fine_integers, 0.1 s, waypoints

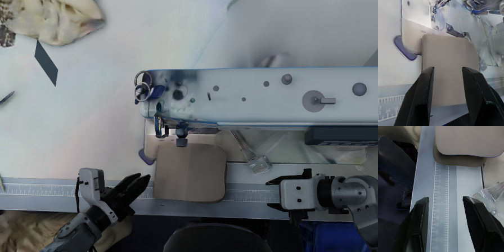R 144 -78 66, -7 78 -63, 100 7 -2, 33. L 160 182 75, 68 -55 -49, -9 -72 69, 28. Camera 152 3 861, 15 11 -98, 5 -99 -10
14402,-7755,6593,-16246,-17194,-7560,3308,16039,18213,7459,22081,2534,9100,2804

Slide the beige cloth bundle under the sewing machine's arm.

14419,-7725,6568,-16264,-17111,-7582,3382,16203,19375,7669,22124,2589,9269,2768
